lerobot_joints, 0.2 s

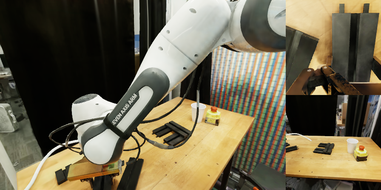R joints 34 35 7 -106 -7 140 69, 489 419 11, 0 0 -100, 41 91 0, 64. Camera 85 488 494, 78 -51 -35, -56 -83 -4
{"j1.pos": 33.9, "j2.pos": 35.3, "j3.pos": 7.2, "j4.pos": -105.7, "j5.pos": -6.7, "j6.pos": 140.0, "j7.pos": 68.9, "grip.pos": 76}

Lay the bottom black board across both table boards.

{"j1.pos": 33.8, "j2.pos": 34.8, "j3.pos": 7.2, "j4.pos": -106.2, "j5.pos": -6.6, "j6.pos": 140.0, "j7.pos": 68.9, "grip.pos": 29}
